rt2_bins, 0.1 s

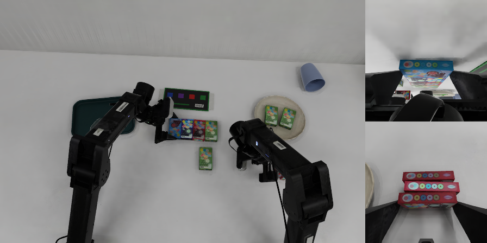R 334 -309 26, -4 -70 -71, -99 10 -3, 87. L 460 55 15, 0 -71 -70, 100 0 0, 82. Camera 18 18 883, 48 1 -88, 4 -100 1

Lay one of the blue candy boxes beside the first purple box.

0 128 128 128 127 129 128 17 128 128 128 128 128 128 0
